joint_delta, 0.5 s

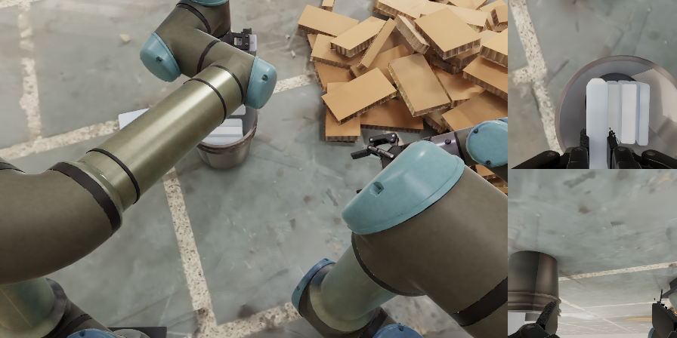R joints 43 -86 121 -77 -55 -153, 380 -247 203, 0 84 -54, -100 0 0, 87. L joints 57 -74 93 -115 -86 239, 598 58 249, 11 0 -99, -99 0 -11, 17. Camera -4 -18 1017, 44 0 -90, -1 -100 0

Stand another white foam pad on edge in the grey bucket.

L495508547438505496483
